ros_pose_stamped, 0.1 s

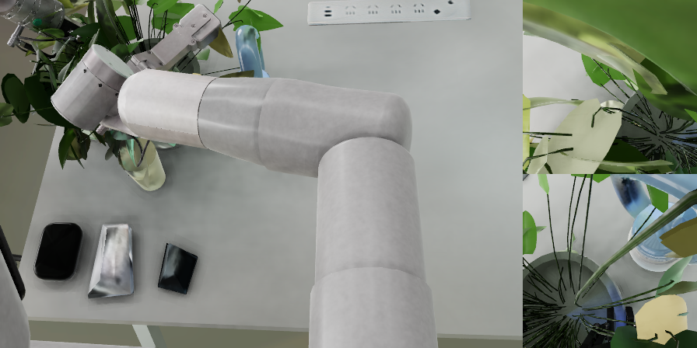R 517 38 118, 49 -13 -86, -66 -70 -27, 14. L 625 154 116, 20 -43 -88, -69 -70 19, 14. Camera 9 -211 857, 46 14 -88, 5 -99 -13
right_pose: {position: {x: 0.5171, y: 0.0384, z: 0.1182}, orientation: {x: -0.886, y: 0.382, z: -0.259, w: 0.039}}
right_gripper: {position: 0.0137}
left_pose: {position: {x: 0.6253, y: 0.1542, z: 0.1161}, orientation: {x: 0.904, y: -0.349, z: 0.177, w: 0.171}}
left_gripper: {position: 0.0135}

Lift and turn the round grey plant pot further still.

right_pose: {position: {x: 0.5191, y: 0.0380, z: 0.1327}, orientation: {x: -0.885, y: 0.383, z: -0.262, w: 0.040}}
right_gripper: {position: 0.0000}
left_pose: {position: {x: 0.6286, y: 0.1563, z: 0.1309}, orientation: {x: 0.904, y: -0.349, z: 0.182, w: 0.167}}
left_gripper: {position: 0.0000}
